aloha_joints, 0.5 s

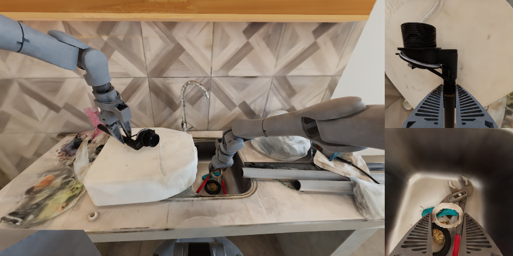R joints -5 -23 -116 -62 128 -28 -30, 413 -111 -94, 40 7 -92, 16 -99 0, 72. L joints -50 50 150 -92 -17 -10 -56, 329 323 178, 21 -2 -98, -80 57 -18, 26. Base. Camera -235 25 560, 87 0 -50, 1 -100 0
[-0.872, 0.878, 2.620, -1.606, -0.302, -0.168, -0.986, 0.21, -0.083, -0.401, -2.026, -1.086, 2.232, -0.482, -0.519, 0.60, 0.000, 0.000, 0.000]

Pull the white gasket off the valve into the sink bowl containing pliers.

[-0.872, 0.878, 2.620, -1.606, -0.302, -0.168, -0.986, 0.00, -0.102, -0.382, -2.031, -1.051, 2.222, -0.481, -0.499, 0.57, 0.000, 0.000, 0.000]
